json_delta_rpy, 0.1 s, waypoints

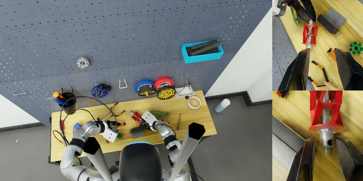R 321 -57 34, 39 51 -77, 77 -64 -3, 29. L 272 91 137, 18 -71 -68, -67 42 -61, 34. Camera 6 17 1128, 43 -3 -90, -4 -100 1

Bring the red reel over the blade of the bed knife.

{"right": {"position": {"x": 3.1, "y": 0.3, "z": -5.9}, "rotation": {"roll": -1.0, "pitch": -0.1, "yaw": 0.4}, "grip": 0.07}, "left": {"position": {"x": -0.4, "y": 0.1, "z": -0.2}, "rotation": {"roll": 0.1, "pitch": -0.2, "yaw": -0.2}, "grip": 0.42}}
